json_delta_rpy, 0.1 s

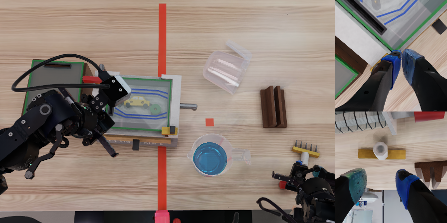R 175 -325 46, 60 -17 -78, 28 96 0, 28. L 249 107 160, 21 -25 -94, -78 -63 -1, 3. Camera 44 -13 896, 29 0 -96, -1 -100 0

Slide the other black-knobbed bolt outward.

{"right": {"grip": 0.31}, "left": {"position": {"x": -0.7, "y": -14.0, "z": 2.2}, "rotation": {"roll": -1.1, "pitch": -0.6, "yaw": -2.0}, "grip": 0.04}}
